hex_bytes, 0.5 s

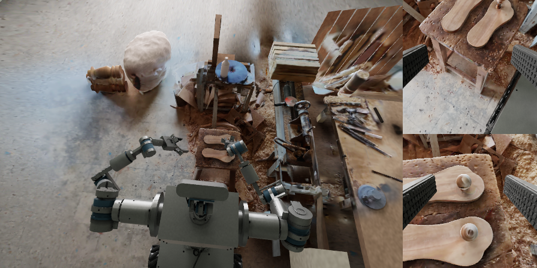R 251 1404 744, 17 76 62, 97 -3 -23, 79. L -83 1318 652, 57 76 30, 46 0 -89, 92. Camera 1559, 2 87 49, 100 -2 0

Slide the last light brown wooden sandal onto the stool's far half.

done
